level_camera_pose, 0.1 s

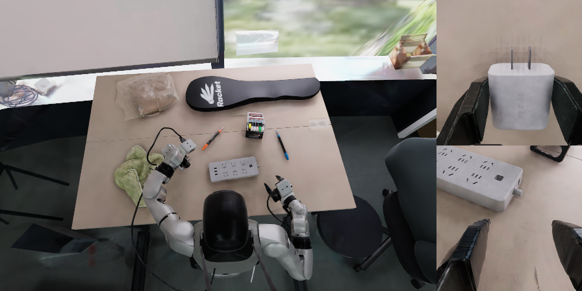R 207 1004 260, -45 43 78, 84 -7 53, 56. L -170 1029 360, 18 98 9, 67 -6 -74, 48. Camera 1066, -2 92 39, 100 2 0
R552751315455543578584493553056 L457757340518598509567494426048

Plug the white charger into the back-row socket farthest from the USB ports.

R548747317454535581585491552056 L461751341534594509571480433004
